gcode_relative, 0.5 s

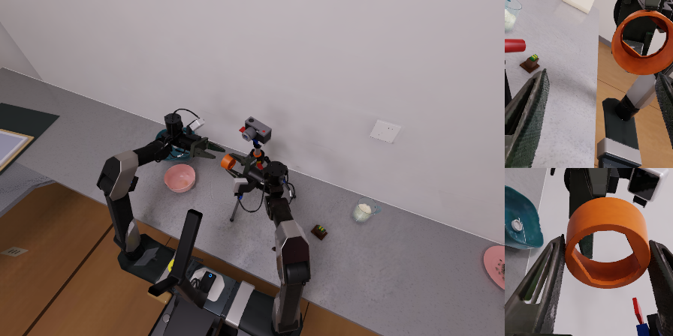R 319 16 410, 17 99 2, 41 -9 91, 51. L 349 92 392, 2 -100 -1, -86 -2 51, 70. Camera -161 -277 1152, 54 24 -81, 41 -91 0

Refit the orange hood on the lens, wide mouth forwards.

T1 G91 G1 X-0.1 Y-16.1 Z-5.4 A-0.2 B2.7 C6.1 S9.2
T2 G91 G1 X-13.3 Y-19.7 Z4.0 A-0.6 B-0.3 C-2.0 S71.6
